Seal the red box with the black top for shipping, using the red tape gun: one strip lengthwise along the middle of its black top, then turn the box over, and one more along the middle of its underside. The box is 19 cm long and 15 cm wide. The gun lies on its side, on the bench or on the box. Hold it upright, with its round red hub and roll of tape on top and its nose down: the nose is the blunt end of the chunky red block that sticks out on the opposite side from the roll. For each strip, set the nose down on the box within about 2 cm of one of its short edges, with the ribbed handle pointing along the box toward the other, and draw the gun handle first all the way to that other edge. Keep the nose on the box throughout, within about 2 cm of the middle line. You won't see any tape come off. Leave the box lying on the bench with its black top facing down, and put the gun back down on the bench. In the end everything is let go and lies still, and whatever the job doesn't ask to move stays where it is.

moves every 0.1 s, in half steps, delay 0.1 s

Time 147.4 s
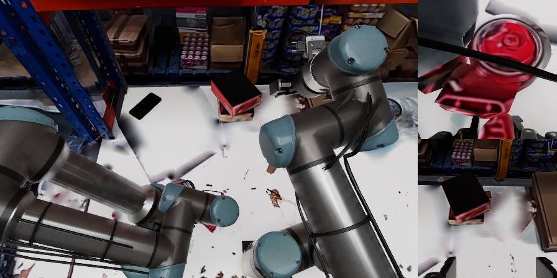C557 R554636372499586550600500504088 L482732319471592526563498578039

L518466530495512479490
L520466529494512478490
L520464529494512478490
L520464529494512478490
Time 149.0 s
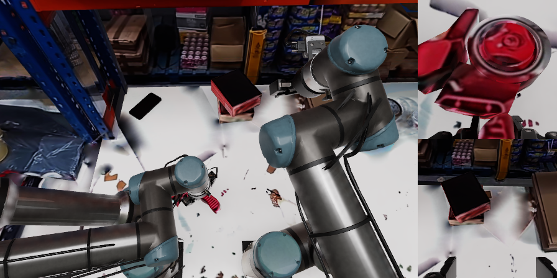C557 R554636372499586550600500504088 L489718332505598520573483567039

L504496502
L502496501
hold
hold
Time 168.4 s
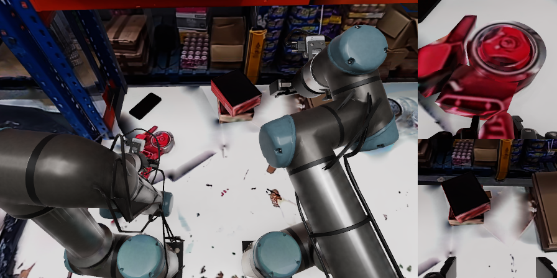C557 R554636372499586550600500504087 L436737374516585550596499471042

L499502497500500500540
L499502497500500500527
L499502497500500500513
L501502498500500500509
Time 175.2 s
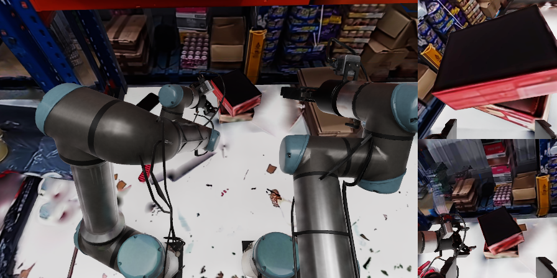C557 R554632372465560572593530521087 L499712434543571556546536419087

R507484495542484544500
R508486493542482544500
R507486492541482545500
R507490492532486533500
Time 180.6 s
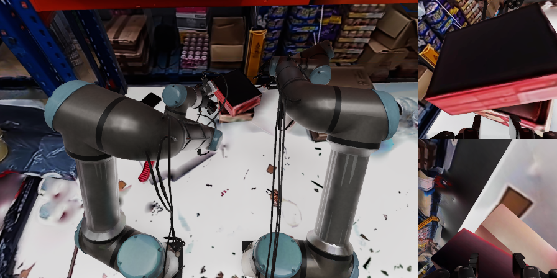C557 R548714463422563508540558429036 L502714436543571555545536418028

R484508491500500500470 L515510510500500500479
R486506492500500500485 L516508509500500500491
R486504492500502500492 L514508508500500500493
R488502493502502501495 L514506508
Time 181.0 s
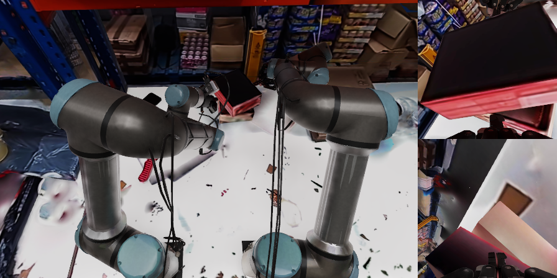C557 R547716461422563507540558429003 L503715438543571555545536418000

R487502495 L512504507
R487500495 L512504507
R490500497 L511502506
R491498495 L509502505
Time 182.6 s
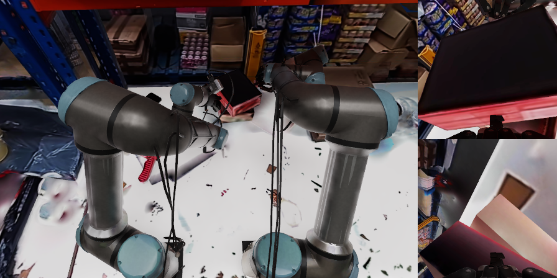C557 R543716459422562509539558429000 L507716440543571555545536418000

R495498497 L506502501
R495498497 L504502500
R496498498 L504500500
R496498498
R496498498
R496498498
R496498498
R496498500
R496498500
R496498500
R496498500
R496498500
R496486498498500499500 L503490499498502499500
R496474495496500498500 L503478499
R496466491489502494500 L501468494491504495500
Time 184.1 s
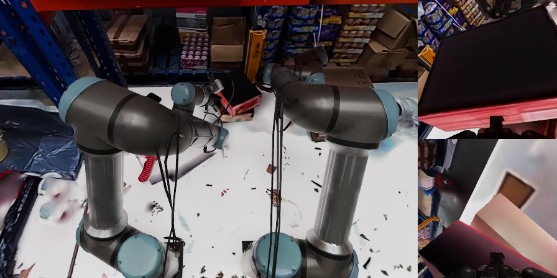C557 R542716459422562509539558429000 L508716440543572555545536418000

R494456485486504492500 L499458493486506492500
R494456478480508491500 L497456489482508488500
R492456473476510489500 L495456484478510486500
R492460468473510487500 L494458481475512484500
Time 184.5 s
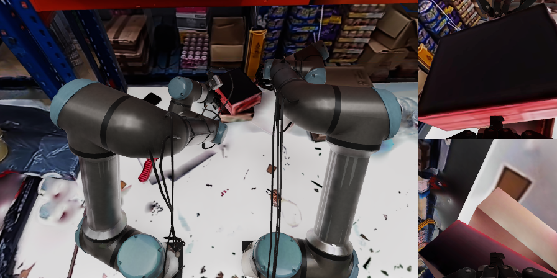C557 R542712458424565506539553425000 L507713439545574550545530416000

R491462466473510487500 L494458478474512486500
R492462464471510486500 L492460477474512486500
R491464463473510487500 L493462476474512486500
R491466461473510487500 L491462475474510486500
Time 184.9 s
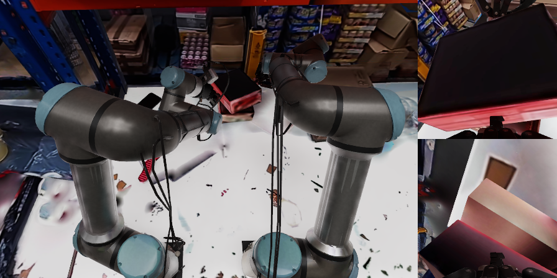C557 R542708454428570502539542418000 L506709437552576540542518411000

R490466460473510487500 L492464473474510486500
R491468459472510489500 L492466473473510487500
R489468458472510489500 L491466470473510487500
R489472462475508491500 L492470473476510489500
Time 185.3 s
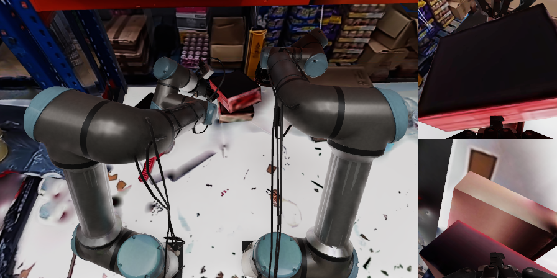C557 R541705449432573496537530412000 L505705433557577529539505408000

R489476466479508493500 L493474476480508491500
R490478472483506493500 L495476479484508491500
R493482476487506495500 L497480485486506492500
R494484478487504495500 L499482486488506493500
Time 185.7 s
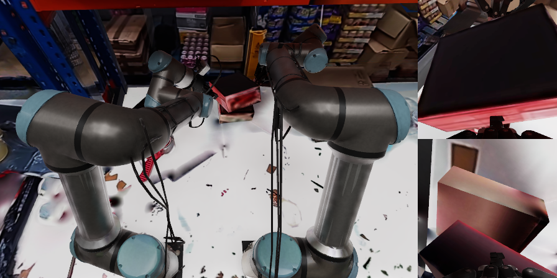C557 R540702445434575491535520408000 L503703430561577519536495407000

R493486480489504496500 L498484487489504494500
R492488482490504497500 L498486487491504495500
R492488485490504497500 L499486490491504495500
R492488485492504498500 L499486490493504496500
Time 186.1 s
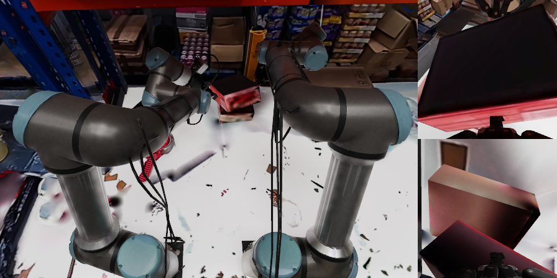C557 R540701442436576489533515407000 L503701429563577514534489407000

R494490485492502498500 L500488491493504496500
R495490488494502499500 L499488493495502497500
R494492490494502499500 L499490493495502497500
R494492490 L501490494
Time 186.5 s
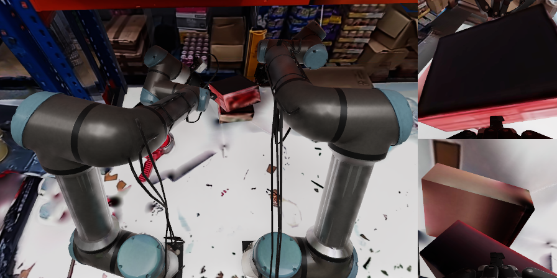C557 R540700441436576487532511406000 L502701428564576511533486407000

R493492492496502498500 L501490494497502496500
R493492492496502498500 L501490494497502496500
R493492492 L500490496
R494494490494502499500 L500490496496502498500
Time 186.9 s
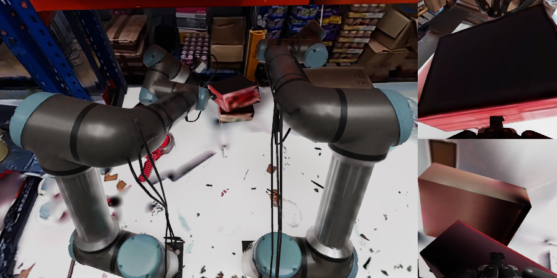C557 R540700440437576486532509406000 L502700427564576509532484407000

R496494491 L500490496496502498500
R496494491 L500490496496502498500
R495492493496502500500 L501490494496502498500
R495492493 L501490494497504496500
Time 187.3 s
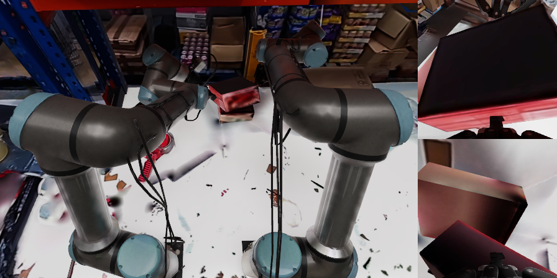C557 R539700439437576485531507405000 L502700426565576507532482407000

R495492493496502500500 L501490494496504495500
R495492493 L502492496
R494494494 L501492498
R496494495 L503494499
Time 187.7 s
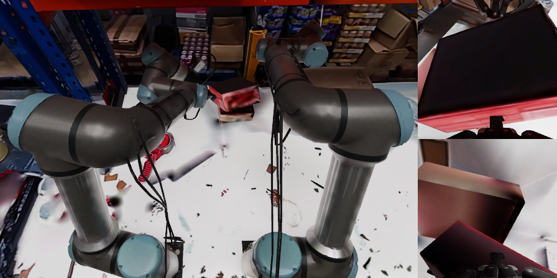C557 R539699438437576484530505405000 L502699425566575505530480407000

R495494497 L503496499
R496496498
R496496500
R496496500
R496496500
R496496500
R496496500
R496496500
R496496500
R496496500
R496496500
R495492488493502496500 L499494493494502499500
R492488477487504495500 L497490485489504496500
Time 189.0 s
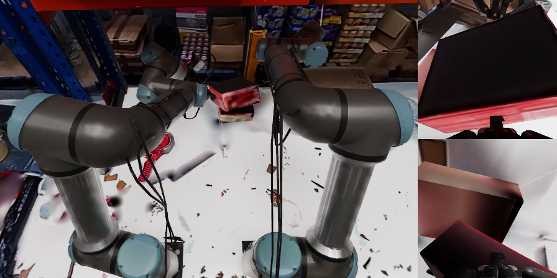C557 R539699437437576484530505405000 L501699425566575505530479407000

R490484467481506494500 L494486478482506495500
R489482462479508493500 L492484473479508493500
R487482457476508494500 L489482469477508492500
R487482457476508494500 L490482467475510491500
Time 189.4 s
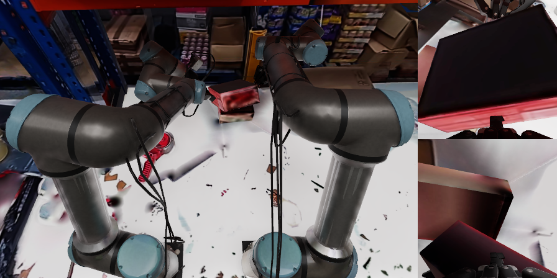C557 R539698434439577480528497404000 L501698423567574498528473408000

R486484454474510493500 L490484467475510491500
R486486454474510493500 L491486466475510491500
R487486452473510495500 L491486466474508493500
R487488452473510495500 L491488466474508493500
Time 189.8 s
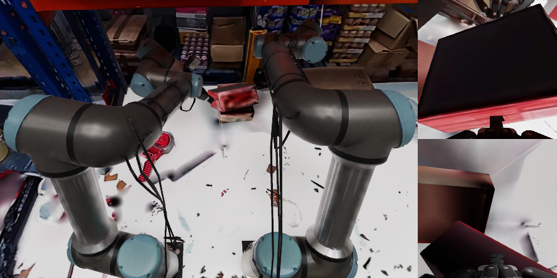C557 R537696429440576474524487404000 L499696419569571488523463410000

R486488451473508495500 L490488465474508493500
R486490451473508495500 L489490466474510493500
R486490451473508495500 L489490466474510493500
R486492451473510495500 L490492467473510492500
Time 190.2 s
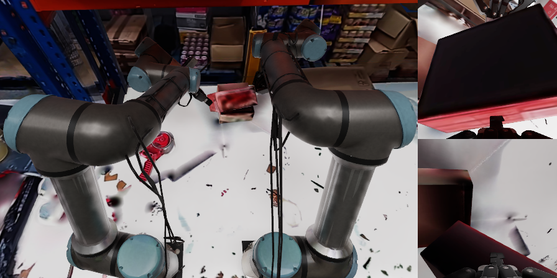C557 R536695423441574468520475405000 L498695414570568478519452414000

R486492451473510495500 L490492467472510494500
R487492452472510496500 L490494467472508494500
R486494451472510496500 L490494467472508494500
R486496451472510496500 L490496467472508494500
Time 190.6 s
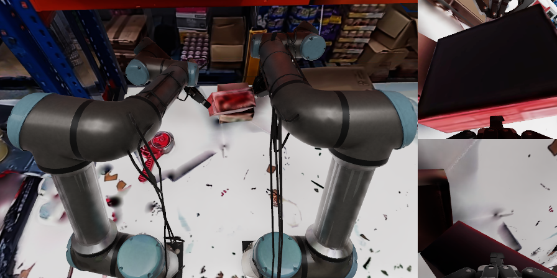C557 R535695417442572462516464408000 L496694410570563467514442420000

R485500453472510496500 L490500467473510495500
R486504454472510496500 L490506467473510495500
R487510457472510496500 L491512470473510495500
R486516458471510498500 L492516473472508496500
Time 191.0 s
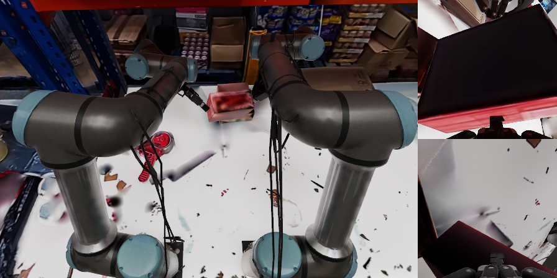C557 R534695412441568456512454412000 L495695406570557457510433426000

R487522461473510499500 L493522476474508497500
R488526464473510499500 L493526476474508497500
R487534466476508498500 L494528478477508497500
R489536466476508498500 L494530478477508497500
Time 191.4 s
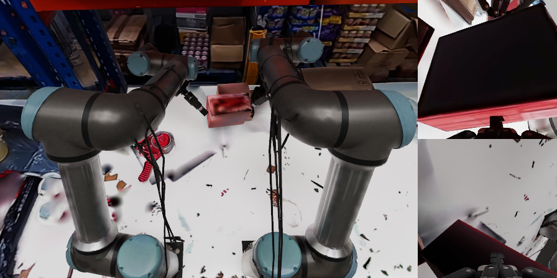C557 R533697407440564452508445417000 L493697403569551449507425434000

R488538468476508498500 L494532481479508497500
R489540469476508498500 L494534481479506497500
R488540471476508498500 L495536484479506497500
R490540472478508499500 L495536484479506497500
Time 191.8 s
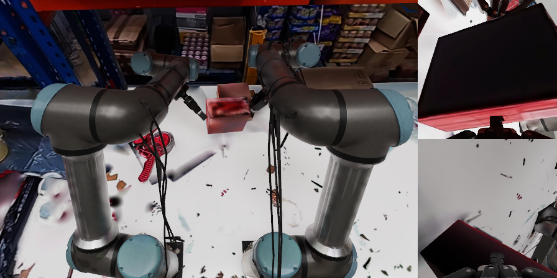C557 R532701403439560448505437422000 L492701400568545442504419441000

R490540472477508501500 L495538484479506497500
R489542474477508501500 L497538485478508499500
R489542474477508501500 L496538486478508499500
R491542475475508500500 L496536486478508499500
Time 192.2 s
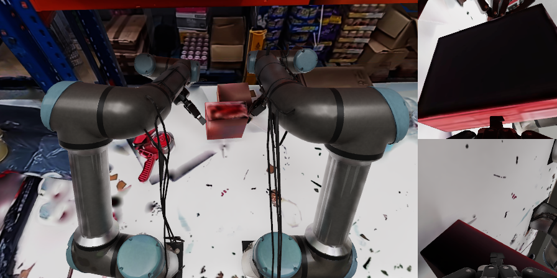C557 R531705400438555444502430428000 L491706398566539436502414449000

R493532480481508501500 L499528490482506499500
R493532483482506499500 L500528491485506499500
R495530484484506500500 L501526494487504500500
R495526488487506500500 L501522494488504500500
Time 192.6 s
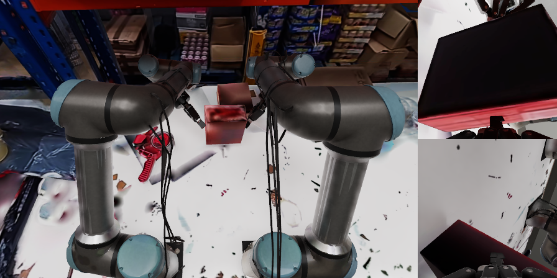C557 R530709397436550442501425434000 L491710397564534431500410456000

R495526488486506501500 L501524494488504500500
R495526488486506501500 L501522494488504500500
R496522491488504500500 L502520496489504499500
R496524491488504500500 L502520496491502500500
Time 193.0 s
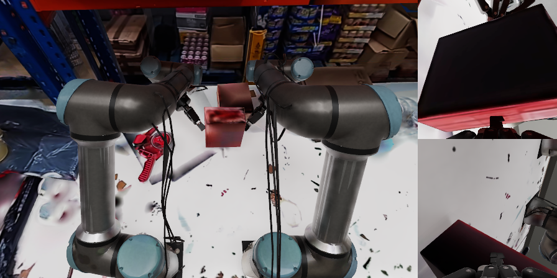C557 R530712396435547440499421438000 L490712396563531429500408460000

R497522494491504500500 L503520499494502499500
R497518496493504501500 L503516499
R497518496 L503514499
R498518499 L504514500
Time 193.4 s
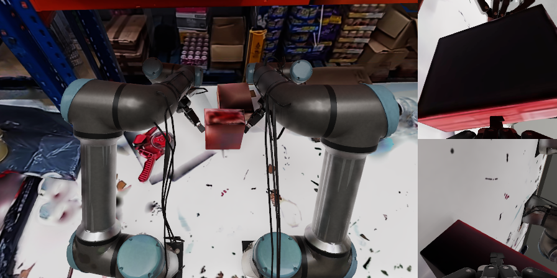C557 R530714395435545439499419441000 L490715396563528427499407463000

R501516498 L500512500
R504514500 L497512501
R504512500 L497508501
R507510499 L493506501
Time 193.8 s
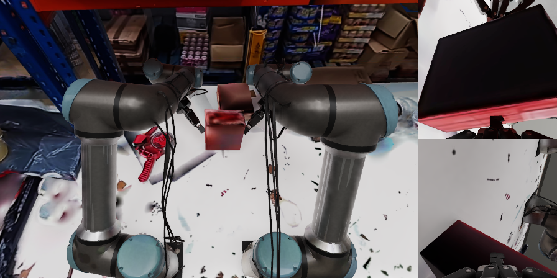C557 R530716395434545439498419442000 L490716396562528427499407463000

R509508500 L491504500
R512506500 L490504501
R512504500 L490502501
R512504500 L490502501
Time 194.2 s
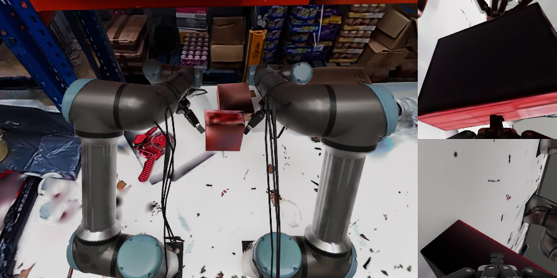C557 R531716395434545440499419442000 L489716396562528427499407463000

R512504500 L490502501
R510504499 L491502500
R510504499 L491502500
R509504500 L491502500
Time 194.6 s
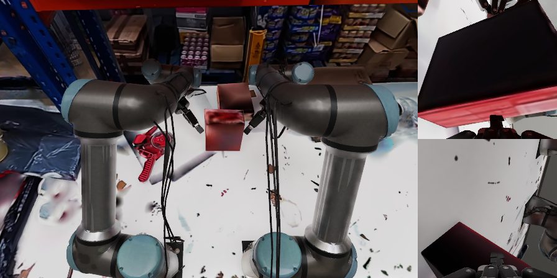C557 R532716395434545440499419442000 L488716396562528427499407463000

R506506501514500499500 L493502501513500500500
R504506500530500498500 L496504500528500499500
R504506502547500498500 L497502501542500498500
R504500502557500499500 L499502502553500499500
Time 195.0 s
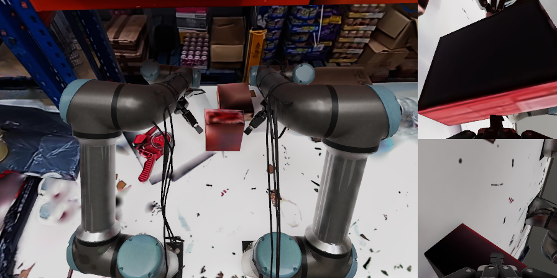C557 R532717395434548442498422438000 L488717396562531428499409459000

R504500502563500498500 L499500502557500499500
R502500501564500499500 L499500502560500498500
R502500501564500499500 L500500500560500498500
R501500503564500499500 L500500500562500499500
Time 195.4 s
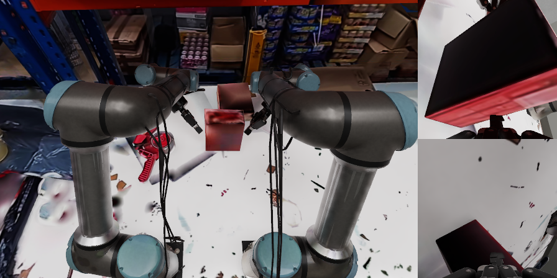C557 R533718395435561455498439420000 L487717396563546437498420439000

R501498503564500499500 L502500501562500499500
R501498503567500498500 L501500503563500498500
R501498503567500498500 L501500503563500498500
R501498503567500498500 L501500503561500497500
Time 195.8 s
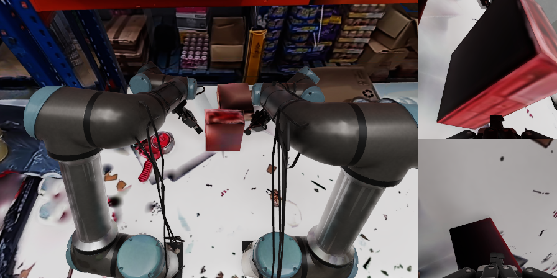C557 R533718395435571473498463407000 L487717396563561451498439421000

R501498503567500498500 L501500503561500497500
R502498501564502499500 L502500501560500498500
R502498501564502499500 L500498500562500499500
R502496501564502499500 L500498500562500499500
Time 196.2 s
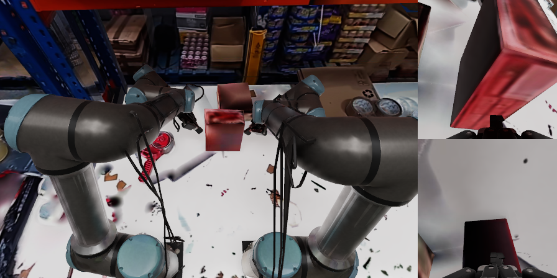C557 R533718396436576494498490401000 L487718397564570468497461408000

R502496501564500499500 L499498502562500499500
R502496501566500500500 L501498503563500498500
R502496501567500498500 L501498503563500498500
R502496501567500498500 L502498501563500498500
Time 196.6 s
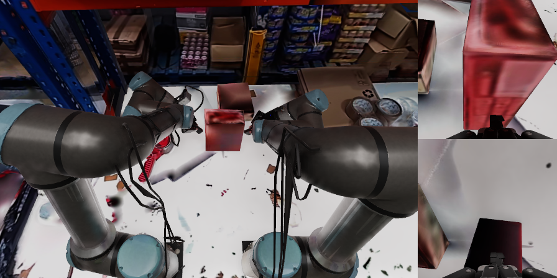C557 R533718396436575515498517402000 L487718397564576487497486401000

R500494500567500498500 L500498500563500498500
R500496500564500499500 L500496500560500498500
R501500498564500499500 L500496500560500498500
R501500498564500499500 L500496500560500498500
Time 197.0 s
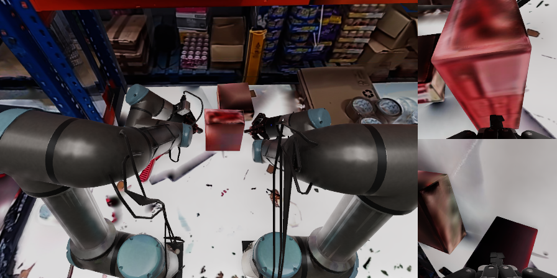C557 R533717397437569536498544410000 L487718397564576507497512401000

R501498498564500499500 L500496500561500497500
R501498498564500499500 L500496500563500498500
R502498496564500499500 L500498500563500498500
R502498496564500499500 L500498500562500499500
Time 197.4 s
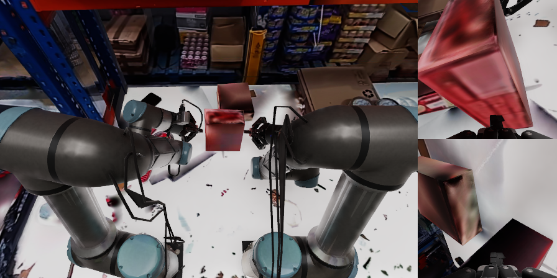C557 R533717397437557553498567426000 L487717398565571526497536407000

R500500496564500499500 L500498500562500499500
R500500496564500499500 L500496500560500498500
R500500496548502499500 L501498498547500498500
R500502496532502499500 L499498497530500498500
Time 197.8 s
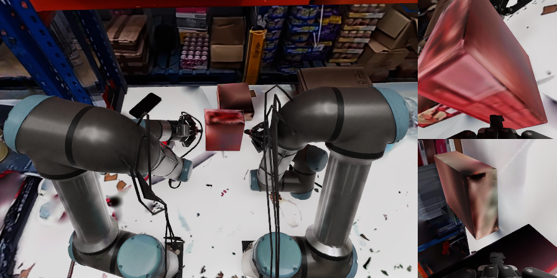C557 R533716397437541566499585447000 L487717398565562543498559419000

R500502496518502501500 L499498497519500499500
R499502497509500500500 L499500497509500500500
hold
hold
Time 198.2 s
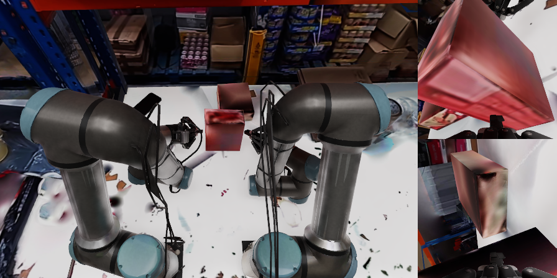C557 R533716397438534571499590456000 L487717398566557550498567426000

hold
hold
hold
hold
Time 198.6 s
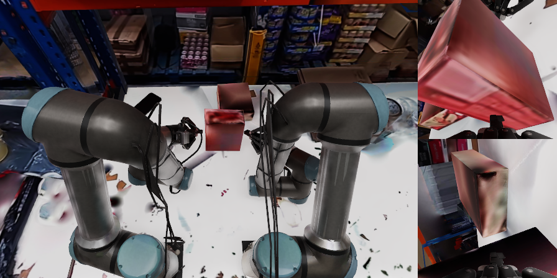C557 R533717397437533571499590457000 L487717398566557550498568426000

hold
R498502504 L506500501
R493500508500498500500 L510500503500496500500
R489500508 L514500503
R485500508 L517498502
R484500505 L515500501
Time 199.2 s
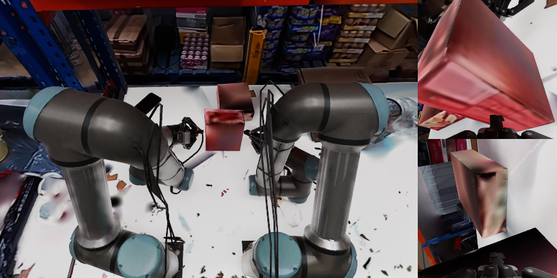C557 R532717397437533570499590457000 L488717398565557550498567426000

R485500503 L513500500
R486500501 L512500500
R488500500 L511500501
R490488497493502501500 L506488501494502499500
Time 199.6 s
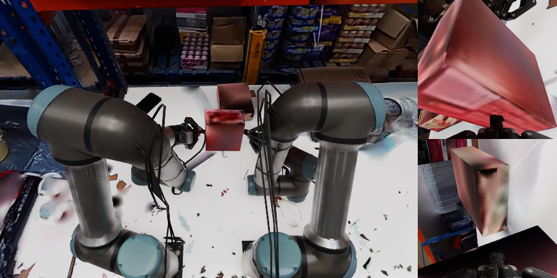C557 R531717398437533570499590457000 L490717398565557551499567426000

R491478495488504500500 L506478501489506499500
R491474488474508502500 L501474503473512499500
R489470483462514502500 L497470505462516500500
R485476478452518504500 L494474506451520503500
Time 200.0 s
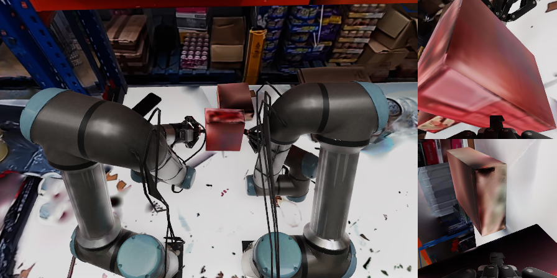C557 R530716398438537569498587452000 L490716398565560547497563423000

R483482473444522506500 L493478505443522503500
R480488469442524507500 L492482502440524506500
R480492466439524508500 L490484501438526505500
R478496465438524509500 L488488500439526508500
